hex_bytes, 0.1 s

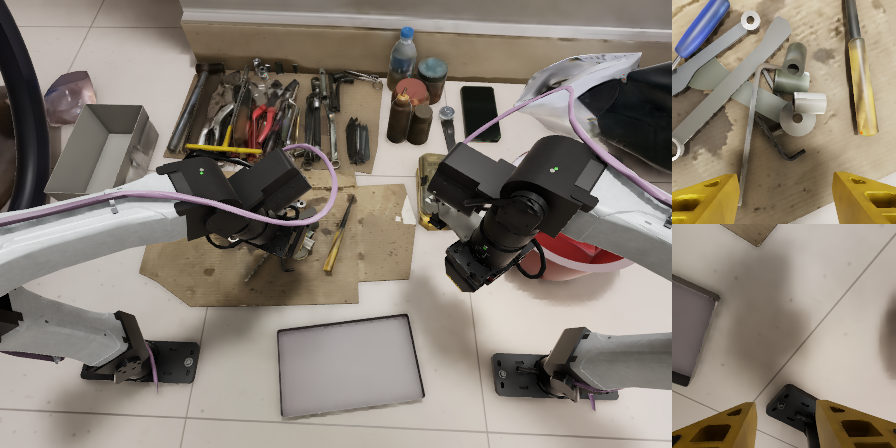R 192 551 202, -1 100 -1, 82 1 57, 30. L -111 595 290, 15 94 31, 91 -1 -42, 47. Camera 722, -2 89 46, 100 2 0

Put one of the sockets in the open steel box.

7DA8188057FB8087EBABC7F88298438017F381181F
